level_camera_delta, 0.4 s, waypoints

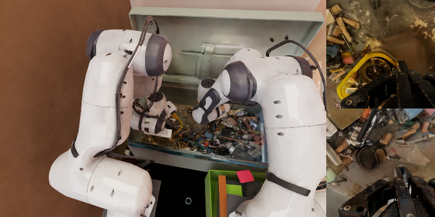R 144 1030 545, 0 100 0, -94 0 -35, 8. L -93 990 459, 0 100 0, -98 0 19, 0. Camera 1076, -8 85 52, 100 9 0

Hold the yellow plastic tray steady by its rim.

R499486499500500500492 L500500500
